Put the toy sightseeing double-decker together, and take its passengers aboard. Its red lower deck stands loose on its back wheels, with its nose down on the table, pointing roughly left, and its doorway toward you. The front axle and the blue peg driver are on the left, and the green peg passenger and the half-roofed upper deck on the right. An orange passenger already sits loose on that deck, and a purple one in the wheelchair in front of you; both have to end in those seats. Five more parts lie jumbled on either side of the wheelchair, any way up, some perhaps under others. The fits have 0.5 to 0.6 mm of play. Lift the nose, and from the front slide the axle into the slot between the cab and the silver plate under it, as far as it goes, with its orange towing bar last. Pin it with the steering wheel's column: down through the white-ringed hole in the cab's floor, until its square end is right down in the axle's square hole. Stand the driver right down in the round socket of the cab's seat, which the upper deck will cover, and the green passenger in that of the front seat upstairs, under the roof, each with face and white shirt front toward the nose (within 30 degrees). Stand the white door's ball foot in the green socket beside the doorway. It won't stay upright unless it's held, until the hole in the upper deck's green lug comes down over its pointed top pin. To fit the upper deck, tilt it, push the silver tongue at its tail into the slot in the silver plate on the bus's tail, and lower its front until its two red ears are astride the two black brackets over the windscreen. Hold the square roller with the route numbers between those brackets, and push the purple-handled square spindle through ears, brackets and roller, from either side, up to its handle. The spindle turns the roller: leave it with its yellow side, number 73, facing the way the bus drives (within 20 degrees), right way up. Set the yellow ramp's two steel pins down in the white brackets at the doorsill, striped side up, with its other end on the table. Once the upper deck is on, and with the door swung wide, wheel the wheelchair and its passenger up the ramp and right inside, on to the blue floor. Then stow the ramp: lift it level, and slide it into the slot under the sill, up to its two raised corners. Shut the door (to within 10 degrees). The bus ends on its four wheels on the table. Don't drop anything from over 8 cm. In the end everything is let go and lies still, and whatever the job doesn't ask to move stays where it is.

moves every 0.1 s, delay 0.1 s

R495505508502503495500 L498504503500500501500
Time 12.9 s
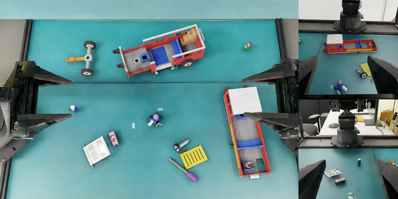C573 R543626287400498504504498600061 L461629288600506502502499400062

R490511516504506491500 L497509506500499502500
R484517525505509486500 L496509508
R481518529506510483500 L496508510
R479520530505509481467 L496507509501500502500
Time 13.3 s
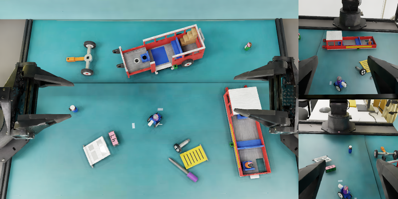C573 R540633292401511510508491599061 L460631289600508502502498400062

R479521530503508481467 L495507510
R485512522501506488480 L496504508504500501500
R486511522502505489500 L496507509505500502500
R483514524502504486500 L495510509504501503500
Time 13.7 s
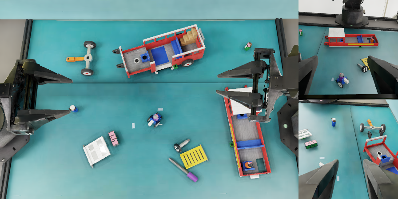C573 R534642300407532518513484598030 L459633291600509502502496400062

R486511522502504489500 L495508509503500502500
R485512524501504488500 L493513513503499503468
R482514526501503487500 L490517515502500504468
R484512524500503489500 L491516516501499504481
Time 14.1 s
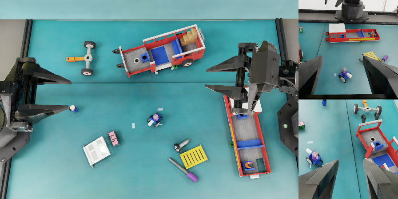C573 R530649307415548521512478597029 L457637293599511500501498400042

R484512524498503489500 L489518519501498504500
R482514526498502488500 L488521517501500504500
R482512525498502489500 L489520519500499504500
R482513526497500490500 L487523522499499504500
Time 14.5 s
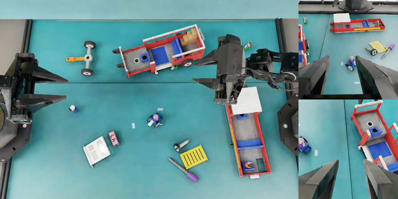C573 R525658314425563522508477597029 L453643299599515501501501400031

R480515527496498490500 L486525521499500505500
R480515527495498491500 L485525523498499504500
R481512525494497494500 L484525525499499504500
R481511523493496496500 L484526527499500504500
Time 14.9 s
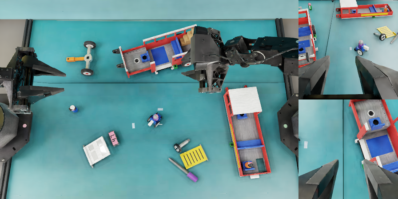C573 R519667321435575515500480598029 L449651306598522500500502400031

R481510523492495497500 L483527530499499505500
R486503517494498500500 L488517522499499503500
R487501515494497502500 L488517522500499503500
R486502515493494504500 L486521525501499503500
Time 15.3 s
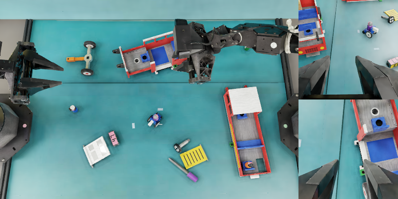C573 R514674327440580504491488599029 L444660314596528499499501400031

R485505518492493504500 L483525530500498504500
R488500516493496505500 L487518524500498503500
R489497513494497506500 L487520523500499504500
R488495510495495508500 L486524525501499505500
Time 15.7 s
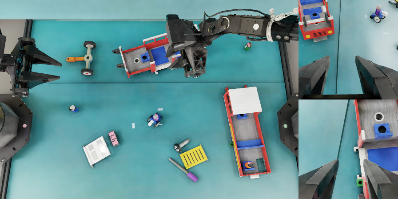C573 R511679330439579492481496598029 L440669321595532498498500400031

R487496511495494509500 L484528529501498506500
R490494511496497508500 L487521523501498505500
R491493508496499506500 L487522524501499505500
R490492506497499505500 L486525525501499506500
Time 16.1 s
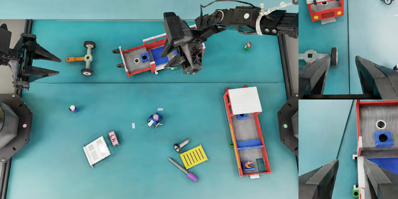C573 R508683332436575483474500597029 L436678328592538497497500400031

R489492504498498505500 L484528527501499507500
R491490505499499505500 L487521522501499506500
R494488505500501504500 L491519519501499506500
R496486506501501504500 L493518517502500506500
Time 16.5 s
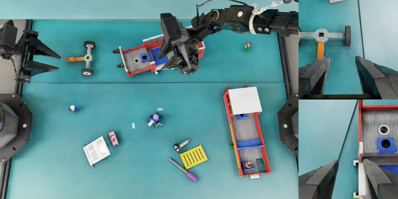C573 R506684331435573478471503596029 L432687335589545496497499400031

R497486506501501504500 L494516515502500506500
R497486506501501503500 L496513513502501505500
R497486506500502503500 L497510511502501504500
R497488505500502503500 L498507508502501503500
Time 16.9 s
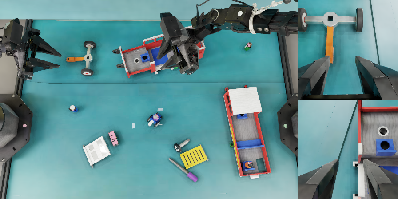C573 R505684331434572479471502596029 L430693340586551496496499400031

R498489504 L499505506502500503500
R499491502 L501505506502499503500
R499495501 L502505506501499503500
R499497500 L502505507501499503500
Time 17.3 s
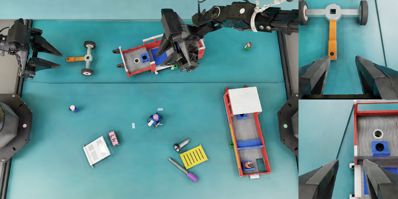C573 R505682333433571479472501596029 L430696341584554496496499400031

L501505506
L500502505
L500499504
L500497504
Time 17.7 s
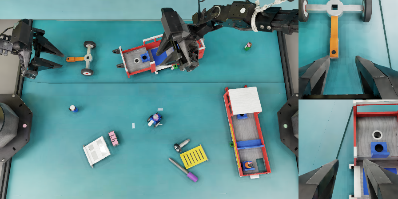C573 R505681333432571480472501596029 L430698342583556496496498400031

L500497503
L500497503
L500497503
L499497503
L499498502
L500498502
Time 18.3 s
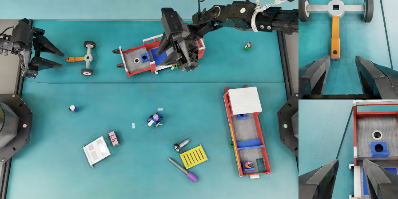C573 R505681333432571480472501596029 L430698342583556496496499400031

L500498502
hold
hold
hold
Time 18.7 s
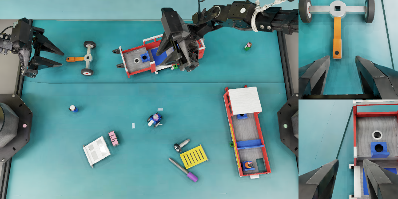C573 R505681333432571480472501596029 L430697343583556497496500400031

hold
R496505500 L503504503501500501500
R492509499501500499500 L505507505
R491511498 L506508505
R491514495 L506508502
R493514495 L507508500
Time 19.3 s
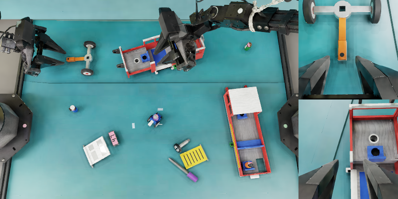C573 R502681333432570481473500596029 L432699345582557498497501400031

R494514495 L507508499
R494513496 L507507499
R495513498 L507507499
R496513500 L507507499
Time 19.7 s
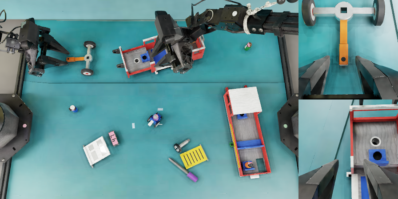C573 R500684333432571481474500596029 L434700345582557498497501400031

R498511500500500499500 L505506499
R499509499 L502504498
R500507498 L500503498
R500508497 L500503498
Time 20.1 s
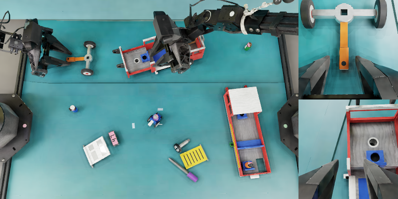C573 R500685334431571482475500597029 L435701345582557498497501400031

R500508497 L500503498
R500506497 L500503498
R500503498 L500502499
R501502499
